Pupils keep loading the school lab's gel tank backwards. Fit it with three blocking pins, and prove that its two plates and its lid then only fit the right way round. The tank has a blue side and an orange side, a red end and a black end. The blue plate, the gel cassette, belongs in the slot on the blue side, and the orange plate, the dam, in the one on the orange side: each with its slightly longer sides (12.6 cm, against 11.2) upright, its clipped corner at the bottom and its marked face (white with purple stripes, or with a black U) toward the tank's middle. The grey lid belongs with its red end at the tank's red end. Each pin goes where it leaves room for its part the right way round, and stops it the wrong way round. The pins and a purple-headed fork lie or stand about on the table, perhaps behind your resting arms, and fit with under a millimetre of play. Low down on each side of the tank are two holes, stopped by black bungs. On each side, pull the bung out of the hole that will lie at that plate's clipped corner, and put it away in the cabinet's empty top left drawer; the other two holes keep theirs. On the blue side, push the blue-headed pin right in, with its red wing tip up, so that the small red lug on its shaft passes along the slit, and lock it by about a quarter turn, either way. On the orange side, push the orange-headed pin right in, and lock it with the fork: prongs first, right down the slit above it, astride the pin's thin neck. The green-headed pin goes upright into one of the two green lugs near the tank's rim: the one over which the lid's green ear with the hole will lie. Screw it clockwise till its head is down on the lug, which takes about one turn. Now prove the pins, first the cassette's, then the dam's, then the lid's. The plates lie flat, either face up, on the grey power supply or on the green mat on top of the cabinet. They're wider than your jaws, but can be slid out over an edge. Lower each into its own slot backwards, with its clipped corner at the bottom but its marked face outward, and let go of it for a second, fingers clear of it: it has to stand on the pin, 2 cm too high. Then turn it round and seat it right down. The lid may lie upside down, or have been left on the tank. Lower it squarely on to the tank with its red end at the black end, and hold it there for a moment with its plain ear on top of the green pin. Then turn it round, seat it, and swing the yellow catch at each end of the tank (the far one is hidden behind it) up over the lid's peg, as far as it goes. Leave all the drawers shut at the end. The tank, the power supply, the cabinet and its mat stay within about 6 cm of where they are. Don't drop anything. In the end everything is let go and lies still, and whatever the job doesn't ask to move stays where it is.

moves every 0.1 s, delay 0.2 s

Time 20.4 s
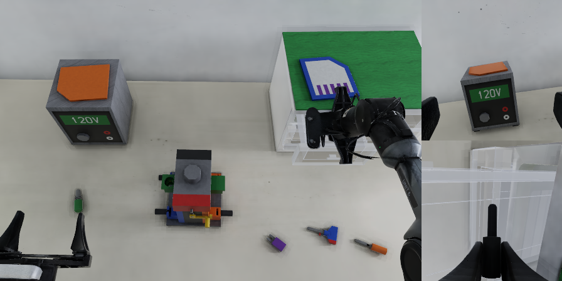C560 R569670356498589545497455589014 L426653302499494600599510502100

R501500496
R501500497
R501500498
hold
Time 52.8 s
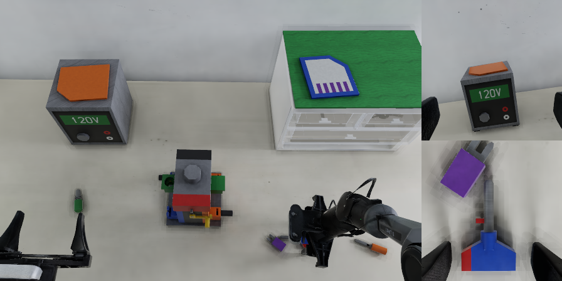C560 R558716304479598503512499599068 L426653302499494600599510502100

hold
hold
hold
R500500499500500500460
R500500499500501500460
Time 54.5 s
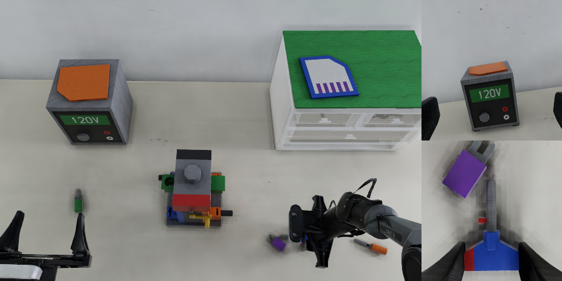C560 R558714304479598504513499599044 L426653302499494600599510502100

R468474497498507498490
R463482495498509498490
R462488495499510498490
R461490496499511499490
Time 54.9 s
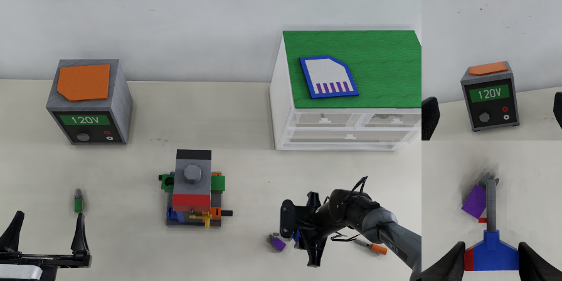C560 R550706302481598502517501598044 L426653302499494600599510502100

R460491496500511499490
R458491496500511500490
R472494498500508500490
R472495498500508499490
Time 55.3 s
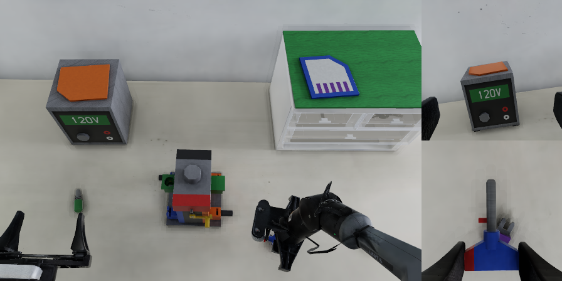C560 R535704299483598502530503595044 L426653302499494600599510502100

R468495496500508499490
R461494494501510499490
R472495497501508500490
R472495497501508500490
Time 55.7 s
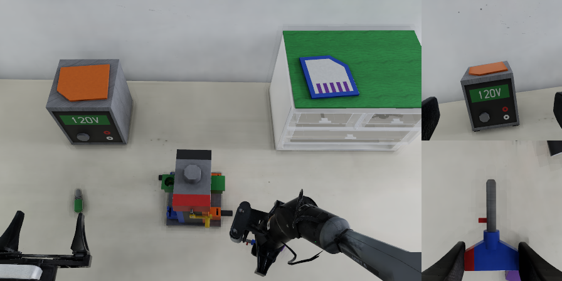C560 R525703296484599503539504592044 L426653302499494600599510502100

R467495497501508500490
R459493496501510501490
R470494498501507501490
R471494499502507500490
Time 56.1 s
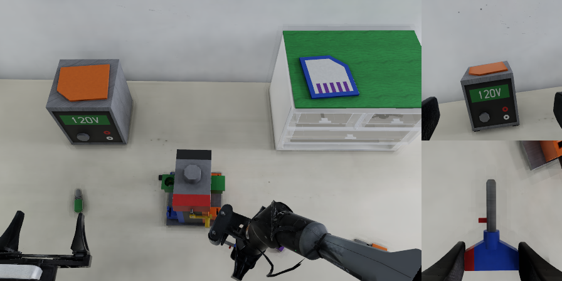C560 R514703294484599505548503588044 L426653302499494600599510502100

R466495498502507500490
R459494498502510500490
R470495500501507500490
R470496502502507500490
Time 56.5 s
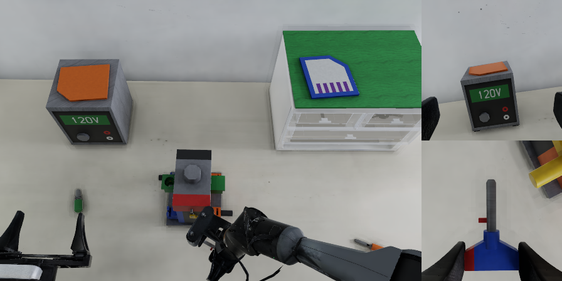C560 R503702292485599507556503583044 L426653302499494600599510502100

R466498503502507500490
R459498504502509500490
R456500504502508500490
R456502505503508500490
